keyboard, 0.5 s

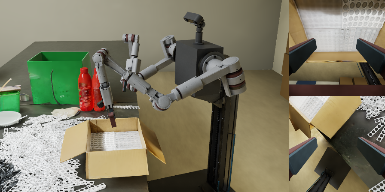R -85 620 1768, -14 88 -46, -76 21 62, 76. L -142 644 1396, 18 98 3, -12 0 99, 77. Camera 839, 0 34 94, 100 0 0

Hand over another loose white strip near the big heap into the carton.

esc
